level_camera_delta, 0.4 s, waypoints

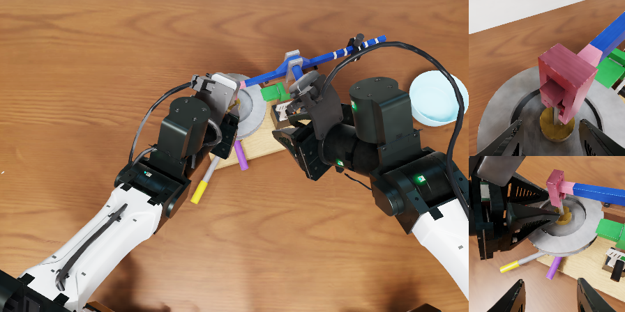R 78 651 271, -62 62 48, 70 17 69, 32. L -17 719 345, 39 50 77, 89 1 -46, 37. Camera 898, 0 94 33, 100 0 0

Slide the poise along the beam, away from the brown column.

R579438563507536487514 L438468464497491505499
